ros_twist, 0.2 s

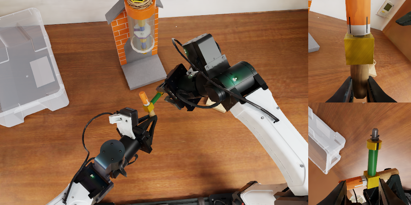R 294 -20 271, 25 57 -78, -59 -55 -59, 33. L 250 16 190, 74 -64 -20, -47 -71 53, 15. Camera 23 29 893, 37 -3 -93, -8 -100 0

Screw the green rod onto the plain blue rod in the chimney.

right_twist: {linear: {x: 0.003, y: 0.002, z: 0.005}, angular: {x: 0.00, y: 0.00, z: 0.00}}
right_gripper: {position: 0.032}
left_twist: {linear: {x: 0.003, y: 0.003, z: 0.000}, angular: {x: -0.01, y: 0.03, z: 0.00}}
left_gripper: {position: 0.000}
